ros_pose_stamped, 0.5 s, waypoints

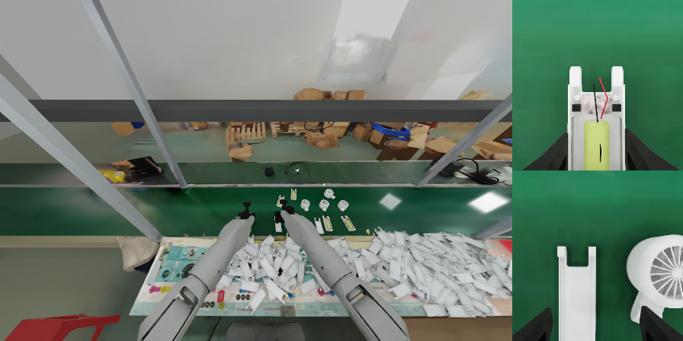R 636 -108 77, 40 0 -92, 0 -100 0, 59. L 635 117 68, 49 2 -87, 2 -100 -1, 37. Base. Camera 157 62 927, 74 0 -67, 0 -100 0
right_pose: {position: {x: 0.6357, y: -0.1080, z: 0.0767}, orientation: {x: 0.979, y: -0.001, z: 0.205, w: 0.002}}
right_gripper: {position: 0.0591}
left_pose: {position: {x: 0.6354, y: 0.1173, z: 0.0681}, orientation: {x: -0.968, y: -0.009, z: -0.252, w: 0.008}}
left_gripper: {position: 0.0373}
base: {forward: 0.0000, left: 0.0000, turn_left: 0.000}

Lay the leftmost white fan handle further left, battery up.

right_pose: {position: {x: 0.6367, y: -0.0872, z: 0.0548}, orientation: {x: 0.979, y: -0.001, z: 0.205, w: 0.002}}
right_gripper: {position: 0.0598}
left_pose: {position: {x: 0.6298, y: 0.1236, z: 0.0367}, orientation: {x: -0.969, y: -0.017, z: -0.246, w: 0.003}}
left_gripper: {position: 0.0000}
